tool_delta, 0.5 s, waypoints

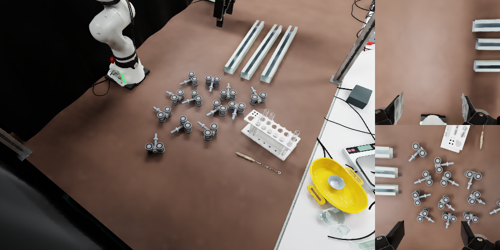R 100 422 750, -5 100 3, -47 1 -88, 81. L 597 414 1541, -8 99 12, -53 6 -85, 81. Camera 870, -5 81 58, 100 7 0

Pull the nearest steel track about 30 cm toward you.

R495455552499503472495 L494548547500499500495
